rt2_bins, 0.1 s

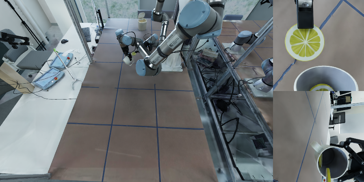R 425 -21 154, 73 63 -25, 20 15 97, 4. L 500 72 131, -24 6 -97, -57 80 19, 81. Camera 376 1122 1023, 2 -57 -82, -100 -4 0

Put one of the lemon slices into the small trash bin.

0 128 128 128 128 128 128 255 128 128 128 128 128 128 137
